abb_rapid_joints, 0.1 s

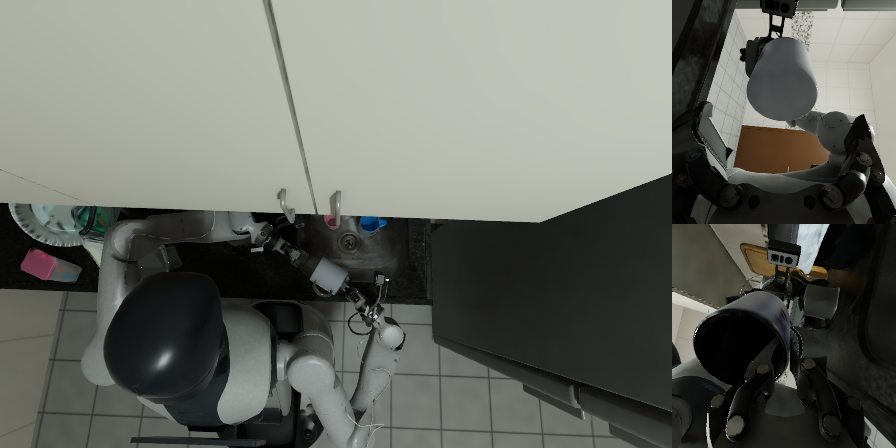R joints -139 -68 130 -117 51 -27 70, 222 -302 304, 68 72 16, 23 0 -97, 7. L joints 159 89 -139 -83 -105 -36 -46, 266 -203 356, -48 -87 -11, -5 -10 99, 119. Camera 158 -301 1424, 22 1 -98, 4 -100 0
T_ROB_R: MoveAbsJ [-139.3,-67.6,130.2,-116.6,50.9,-26.9,70.0], vmax, fine, tool0;
T_ROB_R: g_MoveTo 6.9;
T_ROB_L: MoveAbsJ [158.8,88.8,-138.7,-83.0,-105.3,-36.0,-45.7], vmax, fine, tool0;
T_ROB_L: g_MoveTo 119.1;

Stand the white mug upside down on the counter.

T_ROB_R: g_MoveTo 0.0;
T_ROB_L: MoveAbsJ [159.3,89.9,-138.7,-82.6,-105.2,-36.6,-44.7], vmax, fine, tool0;
